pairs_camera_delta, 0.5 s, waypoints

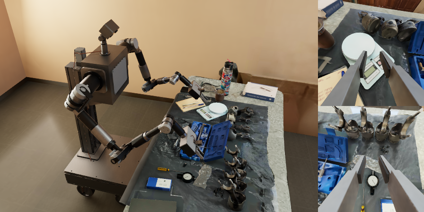R 231 268 1573, 62 69 38, -14 56 -81, 22. L 355 -45 2164, 74 63 21, -19 50 -85, 23. Base. Head 0 43. Camera 1304, 0 -83 -56

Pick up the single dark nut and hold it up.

R: position x=+0 y=+0 z=+0 rotation rx=+0.0 ry=+0.1 rz=+0.0 grip=-1 | L: position x=+7 y=+21 z=-50 rotation rx=-4.4 ry=+21.2 rz=-3.9 grip=+1 | base forward=+0 left=+0 turn_left=+0.0 | head pan=+0.0 tilt=-0.1
